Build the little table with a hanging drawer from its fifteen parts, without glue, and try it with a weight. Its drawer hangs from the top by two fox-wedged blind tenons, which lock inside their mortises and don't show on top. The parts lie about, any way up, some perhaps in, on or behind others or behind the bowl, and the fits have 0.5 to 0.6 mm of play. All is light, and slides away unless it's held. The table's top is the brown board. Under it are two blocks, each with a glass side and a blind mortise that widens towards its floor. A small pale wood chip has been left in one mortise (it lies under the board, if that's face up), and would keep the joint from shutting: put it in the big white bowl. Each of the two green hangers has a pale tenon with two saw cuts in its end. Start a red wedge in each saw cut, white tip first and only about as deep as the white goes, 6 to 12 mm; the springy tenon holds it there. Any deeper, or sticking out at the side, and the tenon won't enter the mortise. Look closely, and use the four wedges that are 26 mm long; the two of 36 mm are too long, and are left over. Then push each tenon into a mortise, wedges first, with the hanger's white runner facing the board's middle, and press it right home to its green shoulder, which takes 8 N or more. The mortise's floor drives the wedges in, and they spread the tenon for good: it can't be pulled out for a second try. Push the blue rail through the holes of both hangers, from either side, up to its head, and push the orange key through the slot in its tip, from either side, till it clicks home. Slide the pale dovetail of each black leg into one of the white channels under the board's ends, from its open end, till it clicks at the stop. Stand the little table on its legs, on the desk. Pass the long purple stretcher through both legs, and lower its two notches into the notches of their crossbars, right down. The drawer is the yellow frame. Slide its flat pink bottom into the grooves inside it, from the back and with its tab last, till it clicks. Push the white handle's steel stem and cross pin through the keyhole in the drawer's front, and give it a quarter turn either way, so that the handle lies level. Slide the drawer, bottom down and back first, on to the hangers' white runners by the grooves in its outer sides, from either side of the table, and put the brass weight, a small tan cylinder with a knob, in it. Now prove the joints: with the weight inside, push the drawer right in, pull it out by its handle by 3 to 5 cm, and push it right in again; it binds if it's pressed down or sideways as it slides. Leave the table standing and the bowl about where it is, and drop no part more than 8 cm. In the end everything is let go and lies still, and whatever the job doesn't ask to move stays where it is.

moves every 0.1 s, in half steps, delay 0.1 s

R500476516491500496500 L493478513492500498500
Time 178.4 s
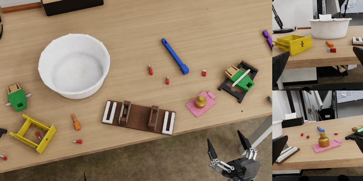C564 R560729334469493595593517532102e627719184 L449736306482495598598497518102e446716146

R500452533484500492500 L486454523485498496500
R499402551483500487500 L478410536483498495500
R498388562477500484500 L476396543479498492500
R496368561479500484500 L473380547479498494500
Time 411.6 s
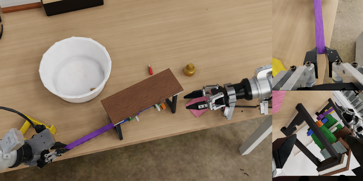C564 R534735357404522486496434425079e630693285 L450743325557575533550500413014e406626235

L537500518e505508514
L537500518e503510513
L537500518
L537500518
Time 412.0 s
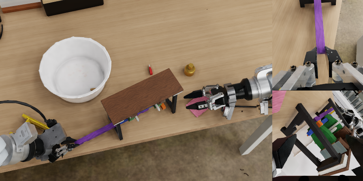C564 R534735357404522486496434425079e630693285 L457744329557575533550500413014e407626239

L537500518
L533500515
L527500513
L524500511
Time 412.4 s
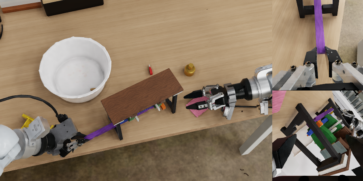C564 R534735357404522486496434425079e630693285 L464744333557575533549500413014e410627242

L513500507
L509500504
L511500507
L514498510
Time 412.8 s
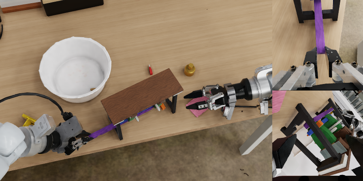C564 R534735357404522486496434425079e630693285 L467744334557575532549500413014e411627244

L513500507
L510500509e499510504
L509500506e498510501
L503498505
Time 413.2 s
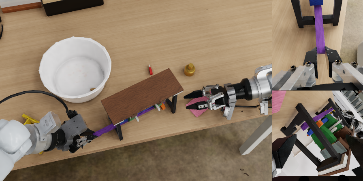C564 R534735357404522486496434425079e630693285 L470744335557575532549500413014e412627246

hold
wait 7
L511500507
L523498514498500501490
L529498516
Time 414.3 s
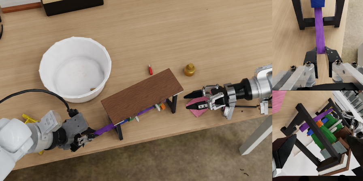C564 R534735357404522486496434425079e630693285 L471744337557576532549500413014e412628246

L525498515
L518502509
L513502506
L511500505
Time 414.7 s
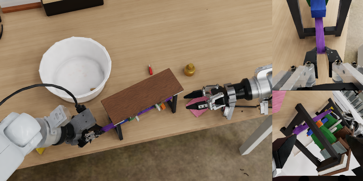C564 R534735357404522486496434425079e630693285 L475743339557576532549499413014e414628249

L513500507
L514500508
L514502508
L511502507
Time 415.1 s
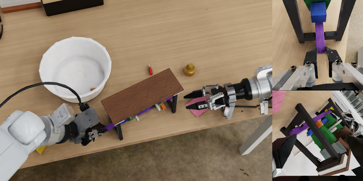C564 R534735357404522486496434425079e630693285 L478743340557576532549499413014e415628251

L507502504e498508501
Le495508497
hold
hold
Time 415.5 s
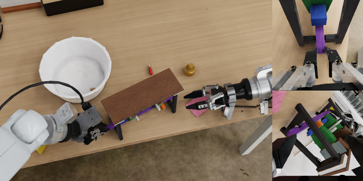C564 R534735357404522486496434425079e630693285 L479743341557576531549499413014e415629251

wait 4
L500506500
L502510501
L502514501
L501514502
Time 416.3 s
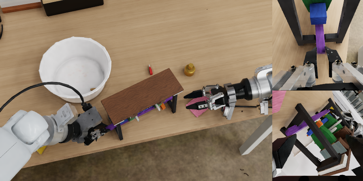C564 R534735357404522486496434425079e630693285 L479745341557576532549499413014e415630251

L499508502
hold
hold
hold
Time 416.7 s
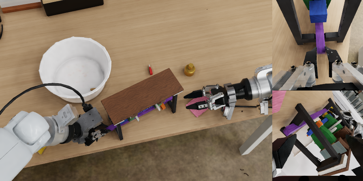C564 R534735357404522486496434425079e630693285 L479746341557576532549499413014e415631252

L500500500502500501514
L500500500502500501512
L501500498500500500510
hold
hold
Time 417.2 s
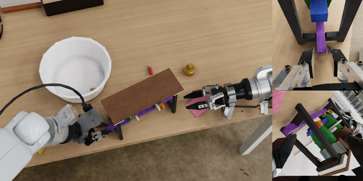C564 R534735357404522486496434425079e630693285 L479746341557576532549500413025e415630252

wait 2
L487482493
L474464487
L467454485
L469454484
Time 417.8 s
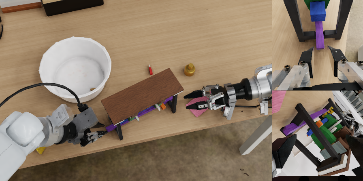C564 R534735357404522486496434425079e630693285 L476742339557576532549500413025e413628248

L482472491
L494490498
hold
hold
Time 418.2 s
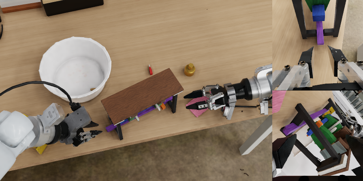C564 R534735357404522486496434425079e630693285 L473737338557576532549500413025e412625244

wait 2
R507500506490510491460 L480494497499512510540
R514502510481520485460 L462486494500524523540
R519502505475530479472 L438470506501532533540
R520508503468534473491e564452461 L427464503501538542538
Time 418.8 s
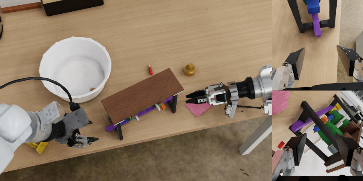C564 R537735361405530495481428433045e635690282 L468736335552582524537504407061e414621246

R519502499466534470500e562392485 L417468507503540544526
R520504501467534469500 L420474504501542544513e533468515
R525506500466534466500 L419488501501542544500e531478516
R529508501466536464500e513378507 L427496503503542542500
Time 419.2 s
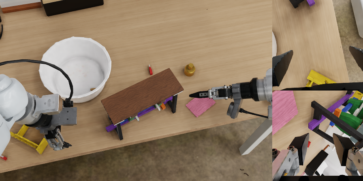C564 R541736364413548512451421463040e645673278 L451732334528595511504510401092e423613250

R526504503468536465500 L428508500501540542500
R523498506467534469500 L428516498499540541500
R520494509468534471500 L437520496499536537500
R519494515470536471500 L450520495498530531500
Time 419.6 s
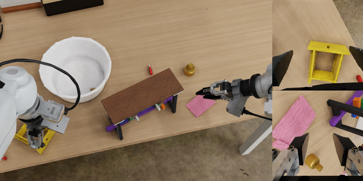C564 R549738366433572518427432502040e646656280 L435734333500600507471507405092e430609253

R517494513468536471500 L464516495498522522500e509500506
R521496514469536469500 L474512495500516515500e501502502
R523494521469536469500 L492508498500508506500
R525494521469538469500
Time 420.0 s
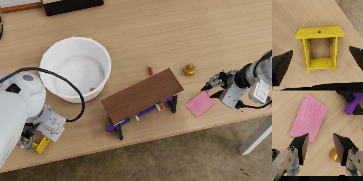C564 R554739367456589513420454539040e639649287 L427737332486599508457501410092e432608255

R524494525471538470500
R525496523470538471500
R523496523476532475500
R521496522479528478500
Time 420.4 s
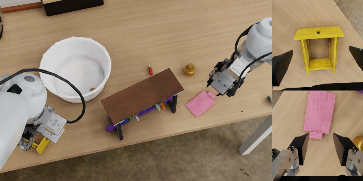C564 R559739370478598500428484567040e625645297 L427737332485599508456501410092e433608255

R516498517484522483500
R511502513489516489500
R509508504493510494500
R502508501e486490505
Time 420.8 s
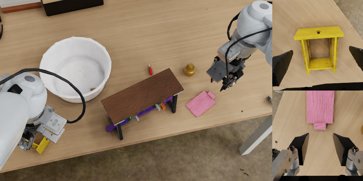C564 R562738373488599492437499578040e616644302 L427737332485599508456501410092e433608256

R501508496e491490502
hold
R495494503
R495496503
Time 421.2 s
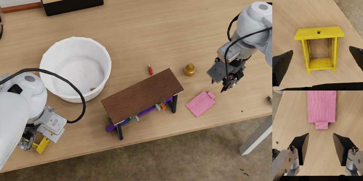C564 R563739372488599491438500579040e615643302 L427737332485599508456501410092e433608256

R498498501
hold
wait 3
R495524497 L497524503
R491548494 L495548505
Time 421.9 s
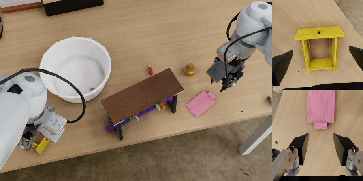C564 R562739373488599492438499579040e614643302 L428738333485599508456501410092e433609256

R493562486 L491556502
R498564485 L487550501
R499544489 L489532501
R501530490e488498505 L492518500
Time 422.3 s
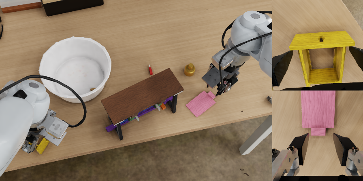C564 R560748372488599492438498578040e613646303 L427747333486599508456501410092e433614259

R503518495e489492503 L495506503
R506506500 L495504503
R499500502500498500460 L496502501500500500460e492506498
R500500500500498500460 L496500501500500500460e490506497
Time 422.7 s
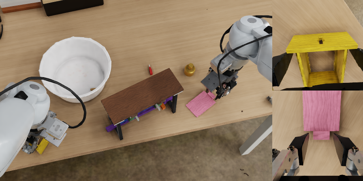C564 R560751371488599491438500578034e612645304 L426749333486599508456501410087e432616260

R502502501500500500472 L496500499500500500460
R502502501500502500475 L496500499500500500460
R502500501500500500475 L496500499500500500460
R500500500500500500475 L498500499500500500460
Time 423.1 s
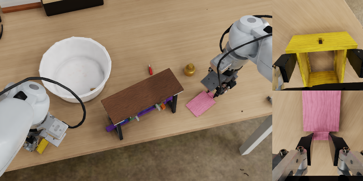C564 R560751371488599491437499578025e612645304 L426749333486599508456501410075e432616260

R502500501
R502500501
hold
R500500500
R500472500 L502472501
R500442500 L502444501
R497416510504498501490 L528418497503512503490
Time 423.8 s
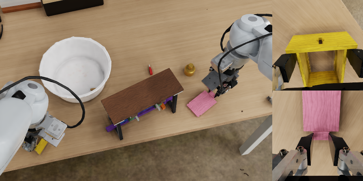C564 R561748371489599491438500578025e612644303 L426746333485599508456500410075e432614258

R494406513506496502490 L553410489502526507490
R496404524511496505490 L577410481502536509490
R495404534516494508490 L586412481502542509490e518438455
R496404538518496511490e513454481 L595422476501548511490e516444455
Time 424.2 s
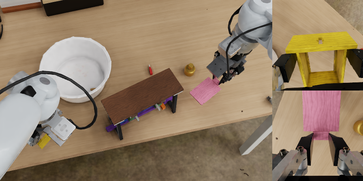C564 R561730375487599496436495577025e615636301 L436728331482598512439499421075e435602251

R492404537518496511490e509454482 L600428475503552513490
R484406531516496510490 L607434472503556513490
R469410525513494514490 L609436473505558514490
R441422511511486511490 L607438472504558516490e514468464
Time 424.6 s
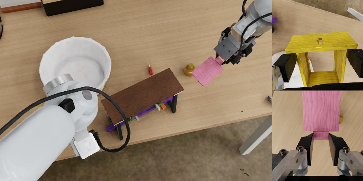C564 R558711382479597507435481573025e617629297 L455713327479595522414493449075e440591243

R425434501513482507490 L607440470502558515490e506478469
R407456484510474501490 L608448475503558513490
R403474474509470496490 L603452478505558514490
R399486469508468494490 L590474487503552513490
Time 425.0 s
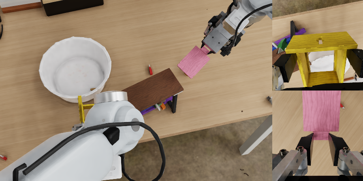C564 R544700382474596511426473562025e613624297 L475702322480592533402483488075e443586238

R401490468508470494490e447472507 L576492495503546513490e497512518
R401492468507472496490e445474506 L556504498502534509490e485522525
R405494469507472496490 L547508496499526504490
R406498465505474497490 L524504496499514502490
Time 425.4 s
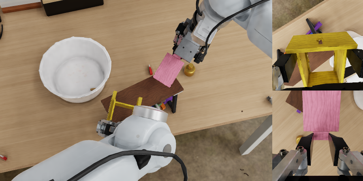C564 R524698376475596511414473544025e603620299 L489699322484590541405475517075e444586239

R405500458504474499490 L509504496
R417506455502476499490 L503504497
R427510454502478499490 Le488512507
R444510460502484499490 Le485512509
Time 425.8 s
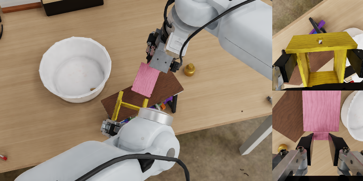C564 R507698368474596510408473528025e594618301 L491700322485590542405475520075e444587240

R459510466501488498490 L503502497
R478506482500492500490
R490504491
R497504497
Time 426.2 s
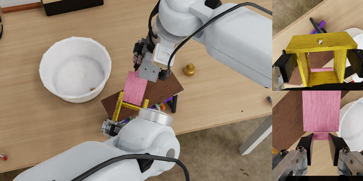C564 R500699363474596509406473521025e591618301 L491700322485590541405475520075e443588241

R499504498
R499504498
R499504496
R499504498
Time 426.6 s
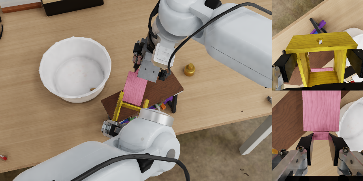C564 R500699363474596509406473520025e591618301 L491700322485590541405475521075e442588241

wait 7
R502488494
R504476491
R507464489498500499490
R506456491
